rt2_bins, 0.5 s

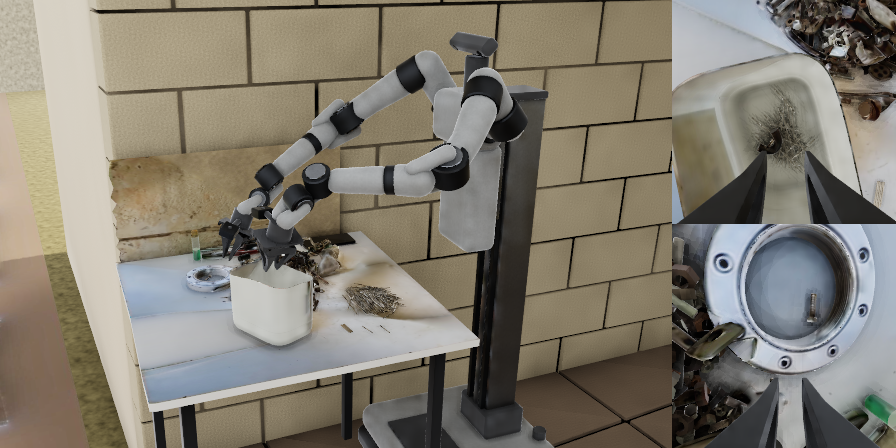R 595 -236 55, 39 -2 -92, 77 -54 34, 16. L 566 103 156, 12 -34 -93, -98 -19 -6, 26. Camera 986 1619 832, -34 -88 -34, -93 36 0

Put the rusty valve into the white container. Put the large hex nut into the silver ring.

0 100 116 131 127 146 142 211 87 107 147 145 123 57 131
